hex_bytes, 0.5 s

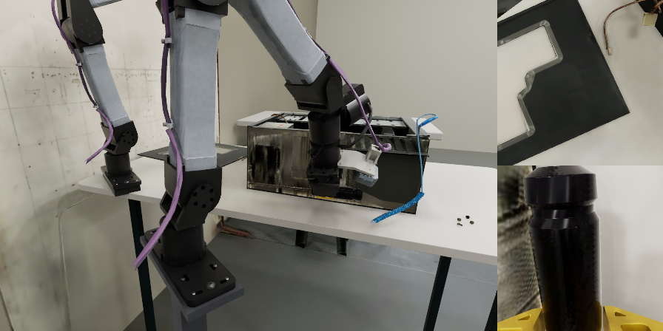R 175 240 587, 21 92 34, -32 39 -86, 26. L -162 -36 947, 39 88 27, 55 1 -83, 93. Camera 289, 0 30 95, 100 0 0

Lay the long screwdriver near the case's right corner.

8047FE7FA80480C805FFF800800800800800800000
